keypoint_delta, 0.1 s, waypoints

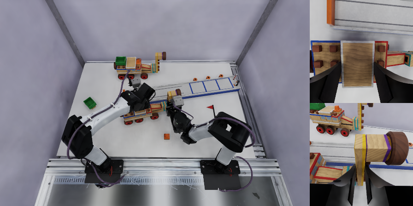R 66 816 498, -20 0 98, 98 0 20, 16. L -106 817 474, -13 77 62, 97 -2 23, 63. Camera 960, -2 86 51, 100 2 0

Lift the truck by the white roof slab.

R487491492488490494456493493 L515491504483491497564499518
